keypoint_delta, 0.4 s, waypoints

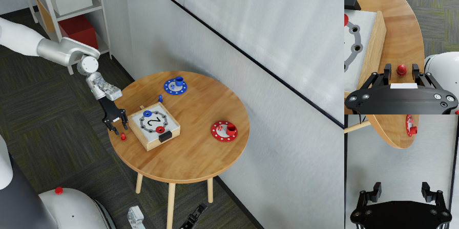R 89 793 311, 55 39 74, 29 -92 27, 65. L -178 848 667, 42 77 -48, -75 0 -66, 33. Camera 911, 2 75 66, 100 -2 0

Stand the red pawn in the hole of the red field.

R499505492500503498501494500 L500500500497500497504500503
